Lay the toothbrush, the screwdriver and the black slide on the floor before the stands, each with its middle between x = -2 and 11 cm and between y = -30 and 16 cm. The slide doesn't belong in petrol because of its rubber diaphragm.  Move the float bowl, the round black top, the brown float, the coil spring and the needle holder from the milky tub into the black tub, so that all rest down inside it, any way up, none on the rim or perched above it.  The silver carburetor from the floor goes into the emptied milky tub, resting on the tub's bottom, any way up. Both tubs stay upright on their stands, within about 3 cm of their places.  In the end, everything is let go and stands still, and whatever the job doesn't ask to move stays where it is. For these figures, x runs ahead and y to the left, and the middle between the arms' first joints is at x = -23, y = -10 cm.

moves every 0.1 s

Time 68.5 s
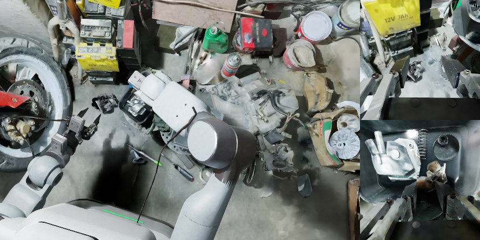C582 R482837315490599507559500581031e530694265 L428839306533560573591499459051e357786174

hold
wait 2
R499491500
R499481500
R505465497501500501500
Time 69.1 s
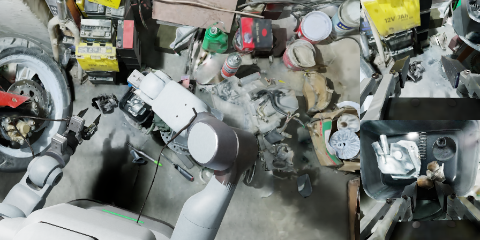C582 R482832314490599507559500581031e532691262 L428839306533560573591499459051e357786174

R513455494503499502500
R536467486507497505500
R554483477511495509500
R567498466510496509500e575496442
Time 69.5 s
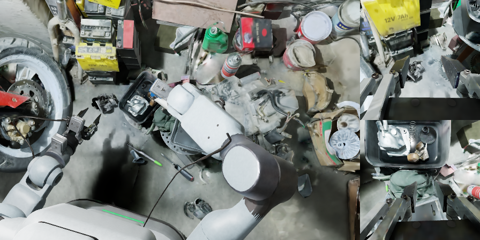C582 R495821312483597518555494583031e546681250 L428839306533560573591499459051e357786174

R563500465510496509500
R556502468510497509500
R553503472509498508500
R541510480507498507500e538522453
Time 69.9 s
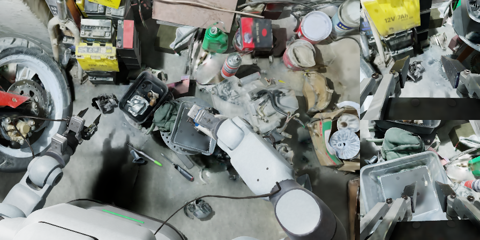C582 R521822299469590532550487585031e571684225 L428839306533560573591499459051e357786174

R532516488506499505500e530526467
R515517496503500503500
R504516500
R498508502
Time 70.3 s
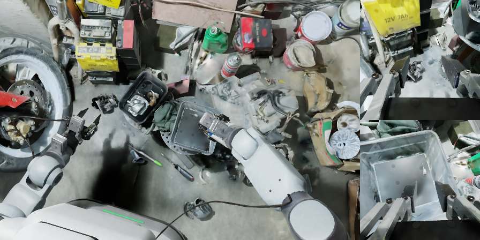C582 R527828297466587535550485585031e577691219 L428839306533560573591499459051e357786174

R499502501
R499499502
hold
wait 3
R497507503500500500489
